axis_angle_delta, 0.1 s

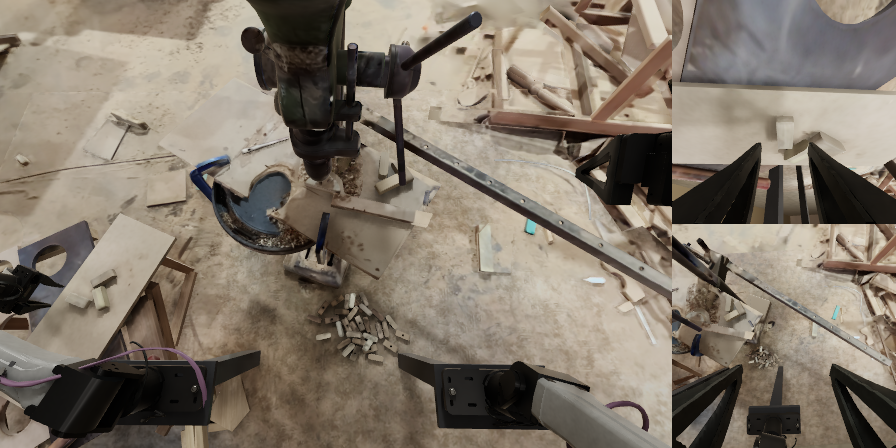R 274 -359 315, 48 -2 -88, -2 -100 1, 90. L 177 721 -169, -6 -21 -98, 94 -33 1, 47. Camera 96 -15 612, 35 0 -94, 1 -100 1

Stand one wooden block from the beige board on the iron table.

left position: -0.1 -0.3 0.0; rotation: -0.61 0.57 0.55 0.6; gripper: 4.6
